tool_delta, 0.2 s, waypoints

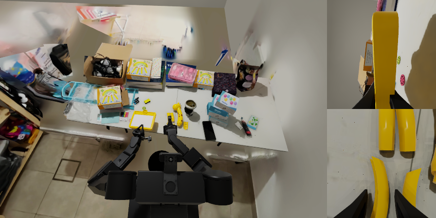R 78 1218 601, -4 82 57, 100 -1 8, 35. L -131 1154 583, 27 1 96, 16 98 -6, 11. Camera 1239, 2 84 54, 100 -3 0

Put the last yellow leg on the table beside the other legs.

R498500500500499501508 L519547483502496519489
